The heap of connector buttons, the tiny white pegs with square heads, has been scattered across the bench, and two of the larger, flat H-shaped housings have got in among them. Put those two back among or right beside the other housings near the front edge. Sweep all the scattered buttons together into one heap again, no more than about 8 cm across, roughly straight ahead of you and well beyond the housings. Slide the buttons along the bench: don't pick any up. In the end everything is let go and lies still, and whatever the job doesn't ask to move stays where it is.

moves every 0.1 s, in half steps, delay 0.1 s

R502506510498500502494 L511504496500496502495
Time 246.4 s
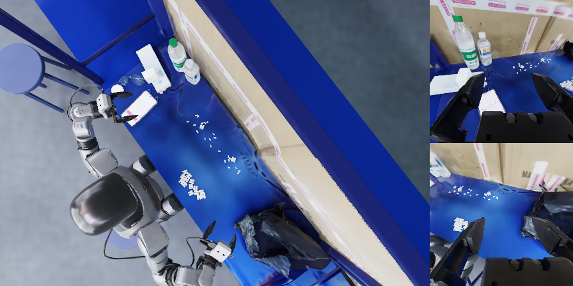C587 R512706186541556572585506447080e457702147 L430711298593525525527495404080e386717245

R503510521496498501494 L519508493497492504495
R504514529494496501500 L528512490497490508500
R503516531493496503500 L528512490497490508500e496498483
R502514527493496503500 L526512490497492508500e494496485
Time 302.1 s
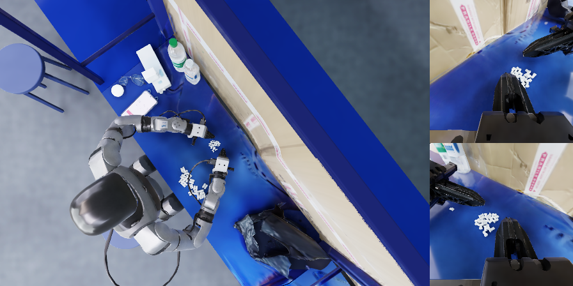C587 R512743257516541590598501482000e483712174 L502747269587544479476500403000e416713277

R507500479500518500500 L477494517502480498500
R507500481500520500500 L477496517502480498500
R505500479500522502500 L473500518502478500500
R508502475500524502500 L469502518500474500500
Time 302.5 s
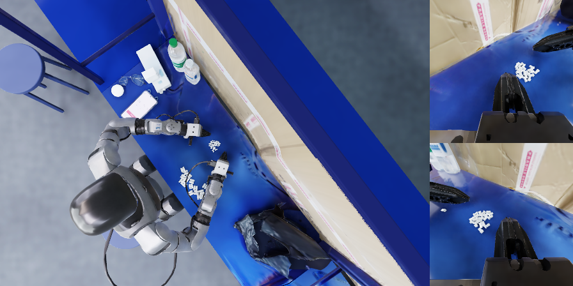C587 R514743253527541587595500470000e480713172 L498747272589544491489502401000e410715275

R505502481502518502500 L474500514500480500500
R505502481502518502500 L474498514500480500500
R505502479500520502500 L471500518502478500500
R506502477500524502500 L467502517500474500500
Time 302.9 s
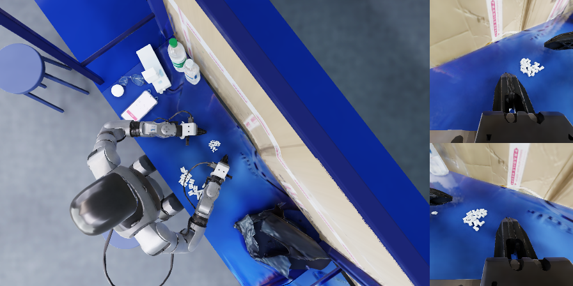C587 R516743250537541583591500459000e477714170 L494747275590544502502502400000e405715273

R503504480500518502500 L474500514500480500500
R500504488500510502500 L474498514500480500500
R497502493 L470500514500478500500
R495502495 L465504517500474502500
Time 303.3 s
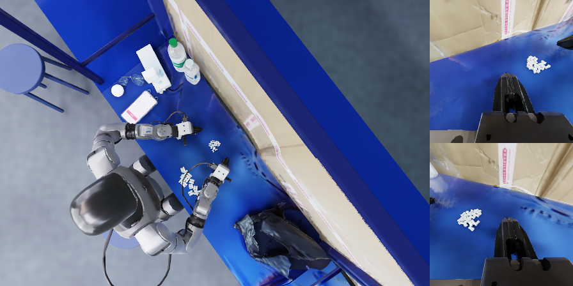C587 R517743247545541579587500451000e475715170 L489747278589544514515502401000e401716271

R495504495 L472502512500480500500
R495506495 L472500512500480500500
R496504497 L468502513500478500500
L465500515500476500500
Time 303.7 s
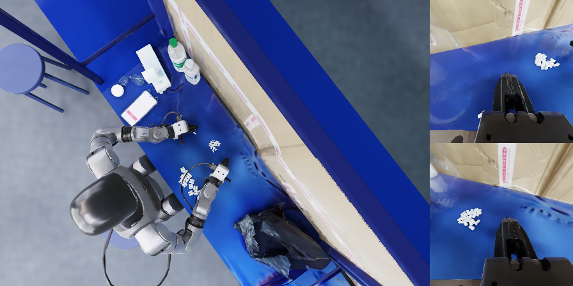C587 R517744247545542579587501450000e475715169 L484747281586544526528502404000e397716268

L472500512502480500500
L472500510502480500500e482506471
L470500512500478500500
L463502517502476502500
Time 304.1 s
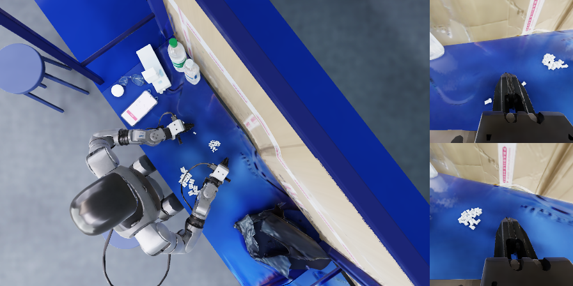C587 R516744247545542579587501450000e474715169 L480747284582544536540501408000e395717265

L470502514504480503500
L470502512502480502500
L468502513502478500500
L465502515502478500500
